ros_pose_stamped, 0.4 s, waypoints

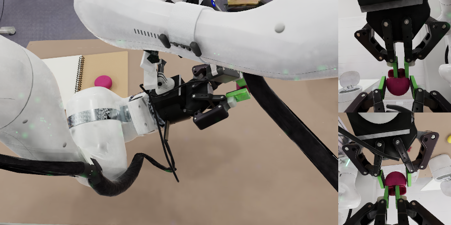R 403 -49 267, -3 -57 -82, 100 -8 2, 16. L 411 -52 241, 3 -91 42, -100 -3 0, 49. Camera -12 18 694, 61 10 -78, 7 -99 -8
right_pose: {position: {x: 0.4026, y: -0.0487, z: 0.2670}, orientation: {x: 0.701, y: 0.646, z: -0.216, w: 0.211}}
right_gripper: {position: 0.0157}
left_pose: {position: {x: 0.4109, y: -0.0517, z: 0.2408}, orientation: {x: 0.386, y: -0.377, z: 0.604, w: 0.586}}
left_gripper: {position: 0.0494}

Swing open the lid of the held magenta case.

right_pose: {position: {x: 0.4024, y: -0.0480, z: 0.2666}, orientation: {x: 0.698, y: 0.650, z: -0.216, w: 0.208}}
right_gripper: {position: 0.0293}
left_pose: {position: {x: 0.4112, y: -0.0506, z: 0.2402}, orientation: {x: 0.388, y: -0.376, z: 0.604, w: 0.585}}
left_gripper: {position: 0.0093}
